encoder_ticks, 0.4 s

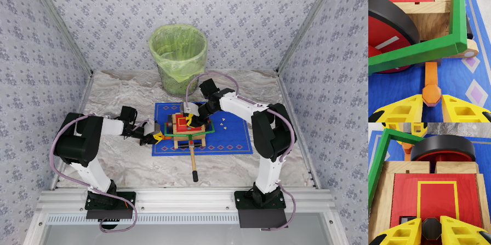R joints 27 112 79 -38 -36 -61, 334 -21 95, -3 65 -76, 100 7 3, 17. L joints -10 104 42 -8 55 66, 284 120 34, 6 -84 -54, -100 -7 0, 16. Camera -112 -2 853, 50 0 -87, 0 -100 -1
2356,3318,2948,1619,1637,1357,17,1936,3231,2526,1962,2678,2794,16

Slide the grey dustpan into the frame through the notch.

2356,3318,2948,1620,1636,1357,0,1894,3231,2521,2003,2654,2745,0
